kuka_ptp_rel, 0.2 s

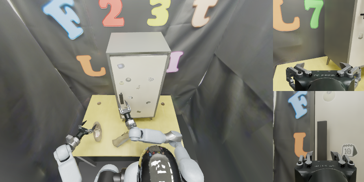R joints -16 85 -44 109 45 -18 64, 536 191 495, 91 37 17, 38 -93 1, 51. L joints 95 -58 -89 -110 -28 33 59, 423 474 339, 91 -33 -25, -35 -94 0, 102. Camera -40 72 1266, 67 -1 -74, -1 -100 0

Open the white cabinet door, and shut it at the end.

R: PTP_REL {A1 0.63, A2 0.33, A3 0.17, A4 -1.19, A5 0.43, A6 0.40, A7 -0.62}
R: GRIP(50.5)
